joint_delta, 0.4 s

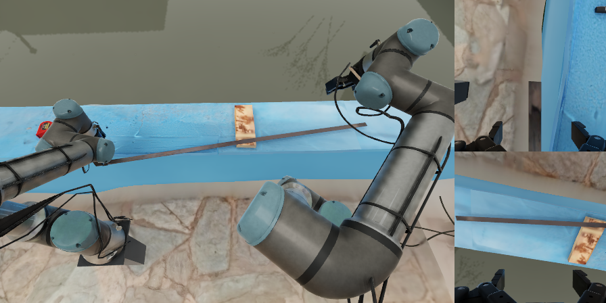R joints 49 -122 113 -98 -72 -48, 391 -451 395, 41 5 -91, -17 99 -2, 87. L joints 76 -97 141 -134 -90 68, 350 447 67, 0 0 -100, 99 13 0, 88. Camera -179 -41 984, 50 -3 -86, -4 -100 1

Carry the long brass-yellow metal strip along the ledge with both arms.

R672689565327416247500 L500500500500500499500
